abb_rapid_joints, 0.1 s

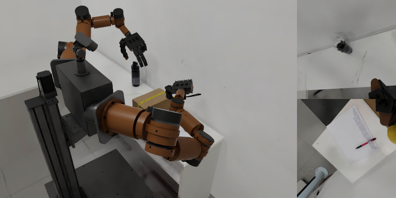R joints 148 -75 22 81 -21 -43 -111, 533 -77 244, 0 -1 -100, -100 -8 0, 38, tips -92 -70 152, -114 -134 145, -74 -134 146, -37 -90 43, -19 -109 35. L joints -80 27 -105 81 -8 71 93, 489 415 374, 4 23 -97, 55 -82 -17, 151, tips -93 48 166, -183 207 115, -159 231 112, -37 90 42, -19 109 35. Camera -448 -1066 1190, 49 67 -56, 81 -59 0
T_ROB_R: MoveAbsJ [147.5,-75.4,22.0,80.6,-21.4,-42.7,-111.5], vmax, fine, tool0;
T_ROB_R: g_MoveTo 37.7;
T_ROB_R: Set_thumb [-92.2,-70.3,151.7];
T_ROB_R: Set_index [-113.9,-134.2,144.6];
T_ROB_R: Set_middle [-73.6,-133.6,146.2];
T_ROB_R: Set_ring [-37.2,-90.3,42.8];
T_ROB_R: Set_little [-19.0,-109.1,34.7];
T_ROB_L: MoveAbsJ [-80.4,26.7,-105.1,81.4,-8.0,71.0,92.6], vmax, fine, tool0;
T_ROB_L: g_MoveTo 150.5;
T_ROB_L: Set_thumb [-92.7,47.6,166.1];
T_ROB_L: Set_index [-182.8,206.9,114.6];
T_ROB_L: Set_middle [-158.5,230.8,112.1];
T_ROB_L: Set_ring [-36.8,90.4,42.2];
T_ROB_L: Set_little [-18.5,109.3,34.8];

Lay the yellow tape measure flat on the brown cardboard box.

T_ROB_R: MoveAbsJ [149.3,-83.9,18.6,73.8,-24.0,-41.7,-108.3], vmax, fine, tool0;
T_ROB_R: g_MoveTo 35.0;
T_ROB_R: Set_thumb [-92.8,-70.2,151.8];
T_ROB_R: Set_index [-114.4,-134.9,144.8];
T_ROB_R: Set_middle [-74.2,-134.4,146.3];
T_ROB_R: Set_ring [-37.3,-90.4,42.8];
T_ROB_R: Set_little [-19.2,-109.3,34.3];
T_ROB_L: g_MoveTo 150.1;
T_ROB_L: Set_thumb [-92.3,48.1,165.9];
T_ROB_L: Set_index [-183.3,207.4,113.8];
T_ROB_L: Set_middle [-158.8,231.0,111.7];
T_ROB_L: Set_ring [-37.1,90.7,41.8];
T_ROB_L: Set_little [-18.2,109.3,35.6];
